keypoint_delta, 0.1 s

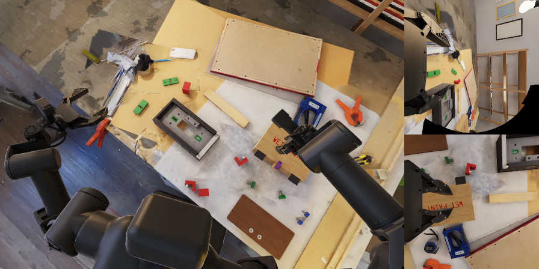R 336 835 217, -1 98 19, 71 -13 69, 43. L -373 746 375, 64 26 73, 75 3 -66, 108. Camera 957, 1 96 29, 100 -1 0

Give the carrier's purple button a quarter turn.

R490507458503499464499508480
